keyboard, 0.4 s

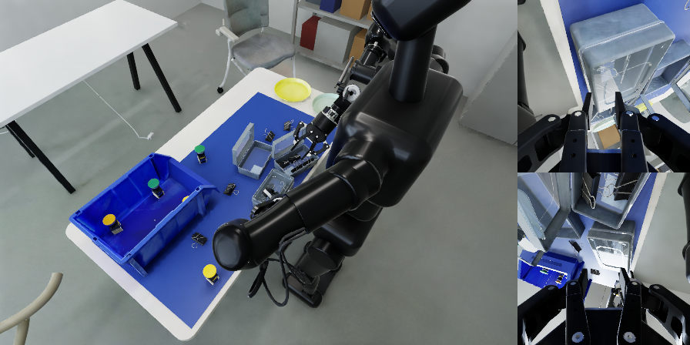R 143 801 683, -61 70 -38, 72 30 -62, 46. L 73 869 539, 6 71 70, -78 -41 48, 28. Camera 957, 0 80 60, 100 0 0

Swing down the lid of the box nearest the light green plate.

R> d32 r13 w88 k10 e8 l3 L> a3 r40 w90 k7 e10 l3 z18
